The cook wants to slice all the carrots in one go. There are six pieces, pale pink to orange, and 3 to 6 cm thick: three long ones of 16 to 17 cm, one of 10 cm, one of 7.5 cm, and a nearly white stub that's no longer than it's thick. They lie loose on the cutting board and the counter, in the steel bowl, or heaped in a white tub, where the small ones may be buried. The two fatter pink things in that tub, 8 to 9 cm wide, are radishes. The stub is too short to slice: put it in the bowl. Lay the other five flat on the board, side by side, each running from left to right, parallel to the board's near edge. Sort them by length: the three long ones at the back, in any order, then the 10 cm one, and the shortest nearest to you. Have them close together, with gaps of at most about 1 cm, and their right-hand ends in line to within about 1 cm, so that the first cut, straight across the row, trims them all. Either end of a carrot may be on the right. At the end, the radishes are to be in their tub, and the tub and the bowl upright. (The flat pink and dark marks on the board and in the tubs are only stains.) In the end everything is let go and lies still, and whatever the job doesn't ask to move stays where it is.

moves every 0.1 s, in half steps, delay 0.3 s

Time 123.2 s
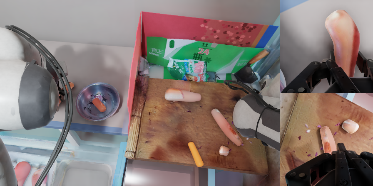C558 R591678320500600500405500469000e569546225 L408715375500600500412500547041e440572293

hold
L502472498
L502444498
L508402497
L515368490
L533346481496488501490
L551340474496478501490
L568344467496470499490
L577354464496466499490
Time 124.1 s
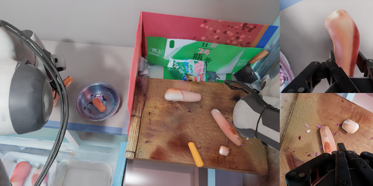C558 R591678320500600500405500469000e569546225 L409704378500600502412499548041e439567288

L581362463494464501490
L581368463494462501490
L582370465496460503490
L582372467496458503490
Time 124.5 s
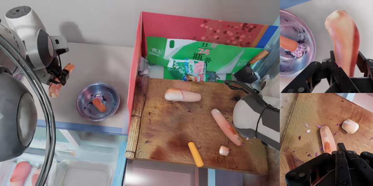C558 R591678320500600500405500469000e569546225 L420682377501600502407500537041e440557275

L582372467496456503490
L582372471496454503490
L587376474496454503490
L594380477496454503490
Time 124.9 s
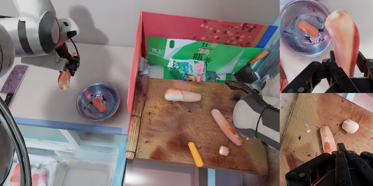C558 R591678320500600500405500469000e569546225 L432666375501600501402501522041e440551265

L604392480497454505490
L610402481497452505490
L605424484497456505490
L593442485497460505490
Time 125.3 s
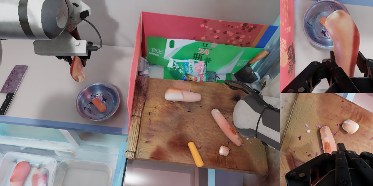C558 R591678320500600500405500469000e569546225 L449646370502600501400502498041e438548255

L583454489497464507490
L552466494497472507490
L554472496497472507490
L562476494497470507490
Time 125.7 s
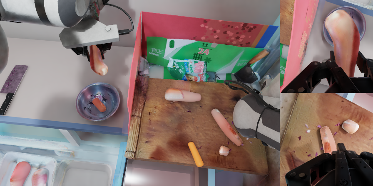C558 R591678320500600500405500469000e569546225 L467635368503600501402503479041e439547252

L576478494497468507490
L561482499497474507490
L565488500497474507490
L569492503497470507490
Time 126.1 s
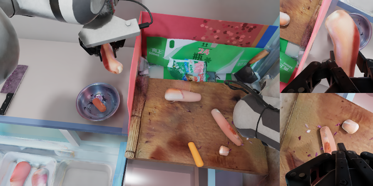C558 R591678320500600500405500469000e569546225 L475632366503600501405503469041e440547251

L581494501499468506490
L565496504499474506490
L569498503497474507490
L574500505497470507490
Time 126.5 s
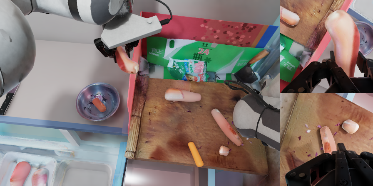C558 R591678320500600500405500469000e569546225 L486631364503600501409503458041e443547252

L585502503497468507490
L568500506499474506490
L572508505499474506490
L572516505499472504490
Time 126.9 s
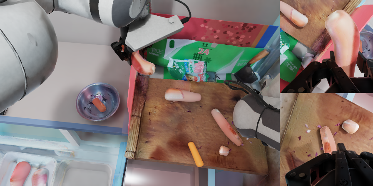C558 R591678320500600500405500469000e569546225 L499631362502600501415502447041e446548254

L582522503499468504490
L566518508499474504490
L568530510501474504490
L571540511501472504490
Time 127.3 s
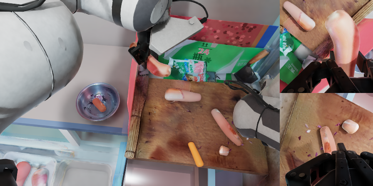C558 R591678320500600500405500469000e569546225 L508633360501600501421502439041e450549256

L577552512500468502490
L563540514502474502490
L559550515502474502490
L557558513502472502490
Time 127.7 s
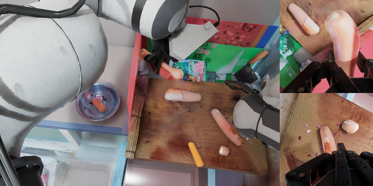C558 R591678320500600500405500469000e569546225 L519638358500600500429500429041e455551259

L558568511502470502490
L549554513502476500490
L544562511502476500490
L540570512502474500490
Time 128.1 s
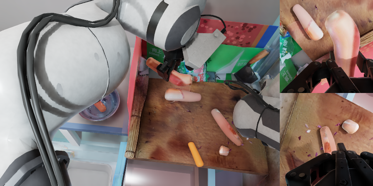C558 R591678320500600500405500469000e569546225 L526647358499600500438500422041e460554262

L540580510502470500490
L534566509500476502490
L531572507500476502490
L533574507502476502490
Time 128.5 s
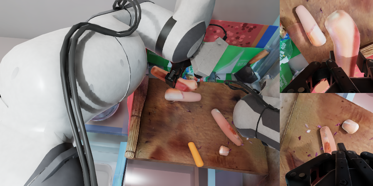C558 R591678320500600500405500469000e569546225 L532657358500600500446500416041e464557265

L535584507502472500490
L530566508502478500490
L529572506502478500490
L529576506502476502490
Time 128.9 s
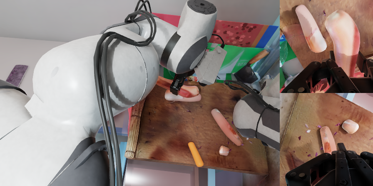C558 R591678320500600500405500469000e569546225 L535668358499600499454499411041e468560268

L533584505502474502490
L529568506502480502490
L530572508502480502490
L532574509504478501490
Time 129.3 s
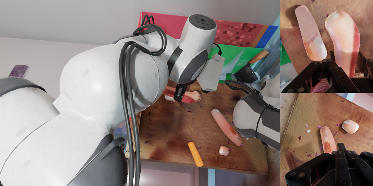C558 R591678320500600500405500469000e569546225 L539679357499600499463499407041e473564271

L532576511504478499490
L530562511502482502490
L526556514502486502490
L525548516502488502490
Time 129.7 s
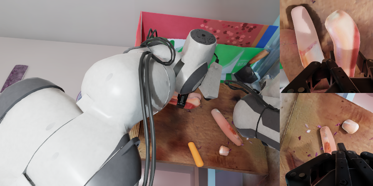C558 R591678320500600500405500469000e569546225 L541688356499600499470499405041e476568273

L525542516504488499490
L523538515504490499490
L522532513504490501490
L518526513502492502490
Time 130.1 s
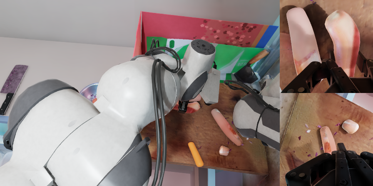C558 R591678320500600500405500469000e569546225 L543698356499600499475498403041e480573275

L518524513502494502490
L516524514502494502490
L514524514504494499490
L514524514504494499490
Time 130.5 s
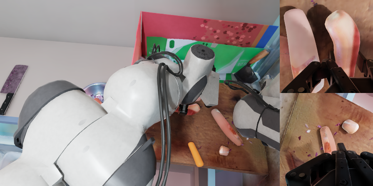C558 R591678320500600500405500469000e569546225 L544702356499600499477499403041e482575276

L514518512502494500490
L514512512
L514508512
L512504512
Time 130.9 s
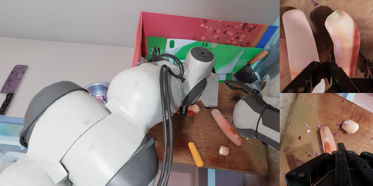C558 R591678320500600500405500469000e569546225 L544705356499600499478499403041e483577277

L512504512
L512506512
L510506511
L505506507
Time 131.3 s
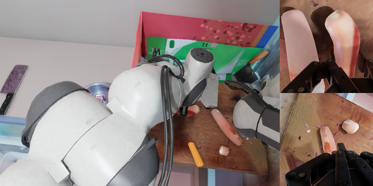C558 R591678320500600500405500469000e569546225 L545706356499600499478499402041e483578277

L503504504
hold
hold
L496498499
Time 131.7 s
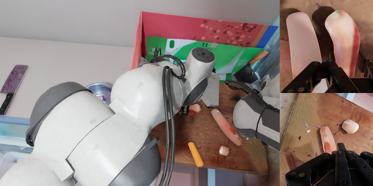C558 R591678320500600500405500469000e569546225 L546707357499600500480500402041e484579278

L496498499
L496498499
L496498499
L496498499
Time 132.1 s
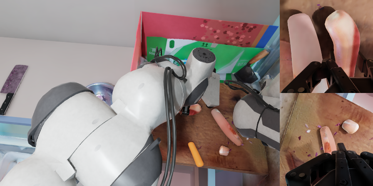C558 R591678320500600500405500469000e569546225 L547707357499600500480500402041e484579278

L497498496
hold
hold
R500498500500500500540 L500498498500500500514
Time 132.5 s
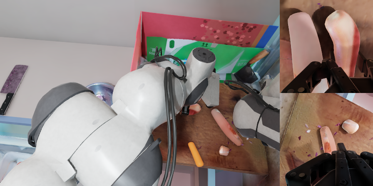C558 R591678320500600500405500469000e569546225 L546707358499600500480500402041e484579278

R500498500500500500540 L500498498500500500506
R500498500500500500540 L500498498500500500506
R500498500500500500540
R500500500500500500540
R500500500500500500540
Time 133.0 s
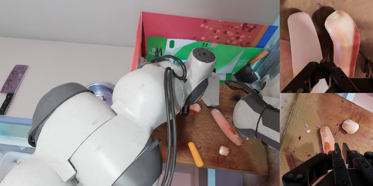C558 R591678320500600500405500469015e569546225 L546707358499600500480500402046e484579278

R500500500500500500540
R500500500500500500540
R500500500500500500534
R500500500500500500525
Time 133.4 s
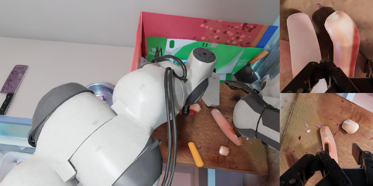C558 R591678320500600500405500469049e569546225 L546707358499600500480500402047e485579278

R500500500500500500517
R500500500500500500508
hold
hold
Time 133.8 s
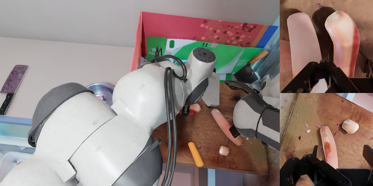C558 R591678320500600500405500469083e569546225 L546707358499600500480500402047e484579278

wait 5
L498474498
L500446498
L498418498
L494402499
L492396499
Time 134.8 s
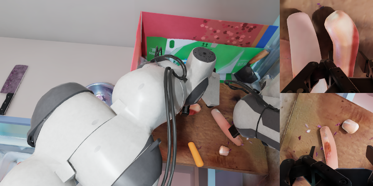C558 R591678320500600500405500469087e569546225 L546706357499600500480500402047e484579278

L490428500
L482434499503508504500
L474434502503514504500
L468424503503520504500
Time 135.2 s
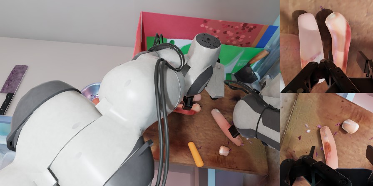C558 R591678320500600500405500469087e569546225 L547691357500600499481499402047e480572274

L472436504503520504500
L464432506502526502500
L459432507502532502500
L451424508502536502500
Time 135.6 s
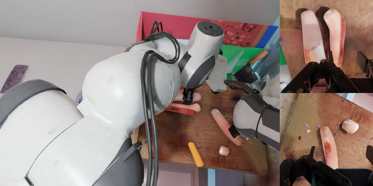C558 R591678320500600500405500469087e569546225 L544681357500600499477499403047e477567271

L457440509502530502500
R500510514500494500500 L453438507502532502500
R498518529500490500500 L451436508502538502500
R499528543500486500500 L447432508502540502500
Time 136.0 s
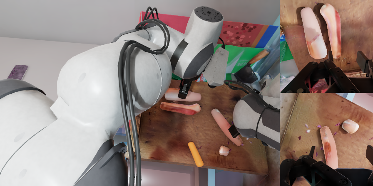C558 R591678320500600500405500469087e569546225 L540670358500600500466500406047e472562269

R498542563498480498500 L443430509502542502500
R501556581497474494500 L438430508502544502500
R502564593497472492500 L438432508502544502500
R508554574494480489500 L434434508502546502500
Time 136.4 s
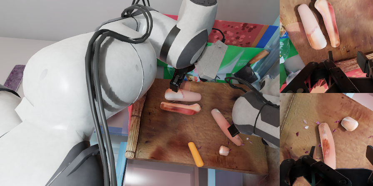C558 R590679322497600502407498465087e568546228 L533660358500600500452500412047e466558266

R512540551494488489500 L431436509502548502500
R515526532496494490500 L437446510502542502500
R511512520 L431452511502544502500
R508506515 L425454512502546502500
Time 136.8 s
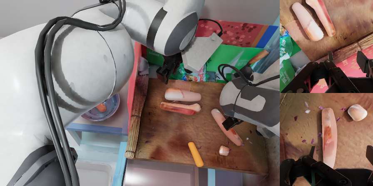C558 R588685331497600501411498454087e560549240 L524649359500600500436500423047e460554262

R506504513 L431462511502542502500
R506506511 L423466512502544502500
R505506507 L417470513502546502500
R503506504 L427476511502542502500
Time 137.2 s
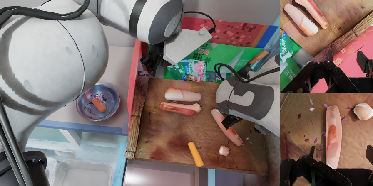C558 R589687333499600500412499453087e558551244 L516642360500600500424500435047e455551259

R502504502 L421482512502544502500
L415486513502546502500
L425490512502542502500
L419498513502542502500
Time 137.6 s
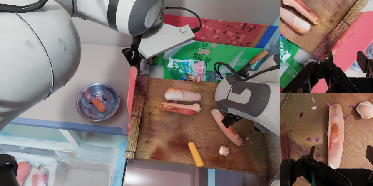C558 R590688335500600500412500452087e557551246 L503637361501600499412500452047e449549256

L413504514502546502500
L425506514504542501500
L423518514504544501500
R498498498 L422528516504546501500
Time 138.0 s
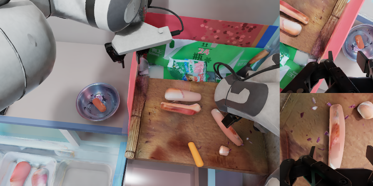C558 R590688335500600500412500452087e557552247 L491635362501600499405500470047e445548253

R498498498 L434528518506540501500
L436542520506542501500
L439552522508546501500
L447550521508542501500
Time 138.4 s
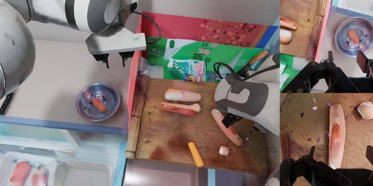C558 R590688335500600500412500452087e557552247 L480638362501600497401500488047e442547252

L450562520506542501500
L454570519506544501500
L461568520506542501500
L465578524506542501500
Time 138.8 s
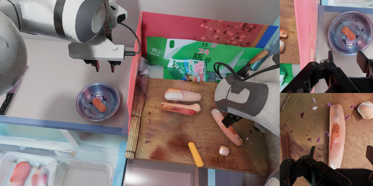C558 R590688335500600500412500452087e557552247 L472644362501600498400501505047e441547252

L470586525504544501500
L476584526504542501500
L478590528504542499500
L480594527504542499500
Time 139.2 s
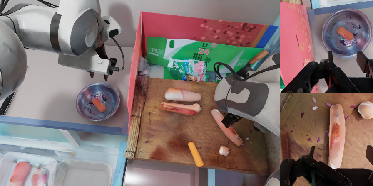C558 R590688335500600500412500452087e557552247 L465655362500600498403501526047e440547253

L480594527504540499500
L480598527504540499500
L480600527504540499500
L482598525504540499500
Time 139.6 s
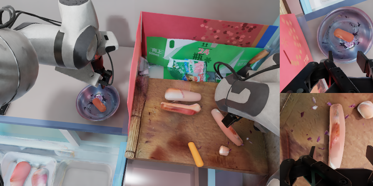C558 R590687335500600500412500452087e557551246 L461668362500600498410501543047e442549258

L488578524504532499500
L490568524504526497500
L494560525504524497500
L494554525504522497500
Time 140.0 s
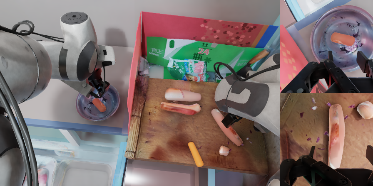C558 R590688335500600500412500452087e557551246 L458681362499600498419501558047e445551264

L494550523504520499500
L496546523504518499500
L497540521504516499500
L499536520504514497500
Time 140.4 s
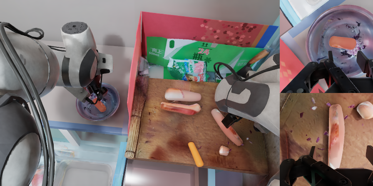C558 R590688334500600500412500452087e557551246 L456689363500600498424501565047e447554268

L499532520504512497500
L499532520504512497500
L497532521504512499500
L499528520504512499500
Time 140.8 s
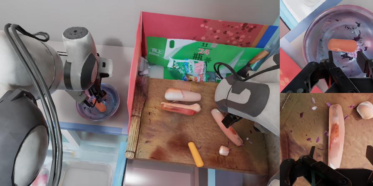C558 R590688334500600500412500452087e557551246 L455693363499600498428501569047e447555271

L501522520504510499500
L501516520504508497500
L503512520504506497500
L501512520504506497500
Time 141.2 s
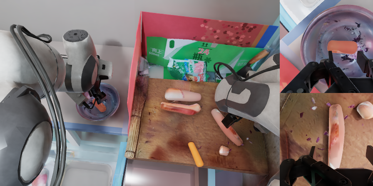C558 R590688334500600500412500452087e557551246 L455696363499600498430501571047e448556273

L503512520504506497500
L502512516502506500500
L502508514
L502504512
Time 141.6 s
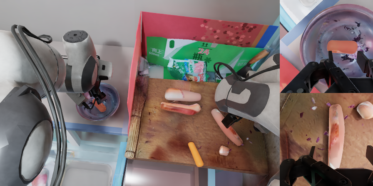C558 R590688334500600500412500452087e557551246 L455696363500600499430501572047e448556273

L502502510
L501500504
hold
hold
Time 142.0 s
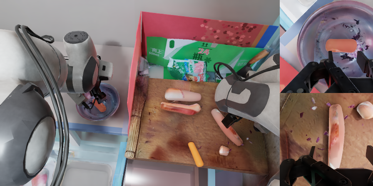C558 R590688334500600500412500452087e557551246 L455697365500600499432500573047e448557275

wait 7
R500522500
R502544500500502500500
R502564502
R507576505
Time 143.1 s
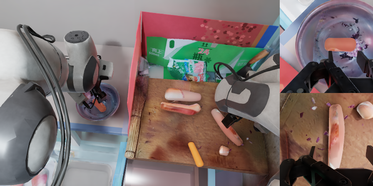C558 R590688334500600500412500452087e557551246 L455698366500600500432500573047e448558275

R509576507
R509568509
R510558511
R508548513
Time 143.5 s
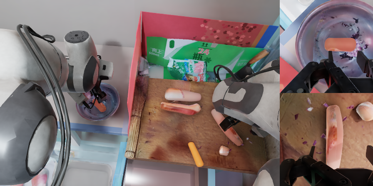C558 R589694333498600500412498453087e556553250 L455698366500600500432500573047e448558275

R508538513
R508534515
R508532515
R509534517
